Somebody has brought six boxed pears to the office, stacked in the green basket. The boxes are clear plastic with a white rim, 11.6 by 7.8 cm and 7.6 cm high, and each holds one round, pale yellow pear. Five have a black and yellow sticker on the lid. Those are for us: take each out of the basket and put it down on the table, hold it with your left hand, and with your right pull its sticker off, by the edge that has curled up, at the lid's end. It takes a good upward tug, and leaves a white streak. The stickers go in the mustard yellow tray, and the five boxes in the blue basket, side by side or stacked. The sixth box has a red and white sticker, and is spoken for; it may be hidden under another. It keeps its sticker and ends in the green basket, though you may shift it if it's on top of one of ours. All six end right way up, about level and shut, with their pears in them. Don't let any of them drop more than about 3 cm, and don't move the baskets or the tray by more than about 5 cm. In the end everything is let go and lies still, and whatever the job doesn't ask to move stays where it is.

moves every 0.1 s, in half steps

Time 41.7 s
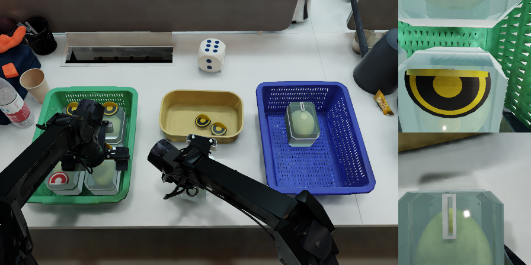C559 R497706341514590540596498471083 L435703346499599513600500503083

R497504502500500500475 L501510502497500499475
R500500500498500501486 L502506499497500499486
R500500500498500501486 L501506497497500499486
R500500500498500501486 L499504498498500501486
L501504497
L501504497
R499486498 L501492497
R499472498 L501478497
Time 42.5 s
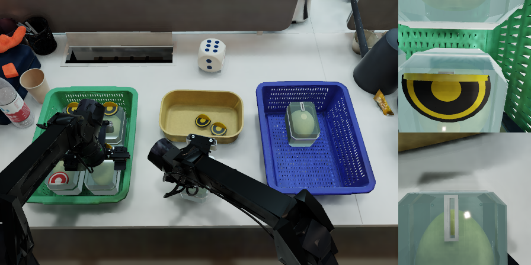C559 R497706340514591539596498471078 L435703346499599512600500503078

R500464500 L501466497
R499458503 L500458500
R498462504 L500462504
R499468503 L502468503
R499476503 L501476502
